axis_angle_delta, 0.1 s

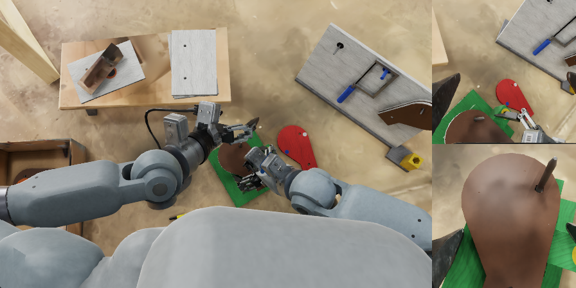R 274 -23 118, 30 45 -84, 83 -55 0, 100. L 356 10 306, 62 -50 -60, -20 -84 50, 101. Camera 103 41 1190, 20 2 -98, 11 -99 0

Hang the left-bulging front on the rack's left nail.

right position: -0.1 0.3 0.1; rotation: 0.09 0.15 0.98 0.5; gripper: 6.0
left position: 0.0 0.0 0.0; gripper: 10.1
